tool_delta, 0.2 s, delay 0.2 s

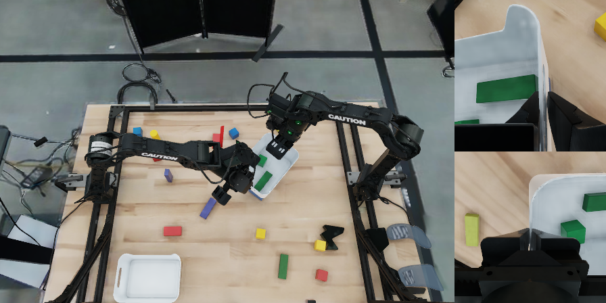R 176 939 452, -16 99 -4, -64 -13 -75, 2. L 54 945 312, 60 79 -15, -62 33 -71, 5. Camera 1072, -2 91 42, 100 2 0

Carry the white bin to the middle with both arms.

R479514504499501499498 L485514487501500499495
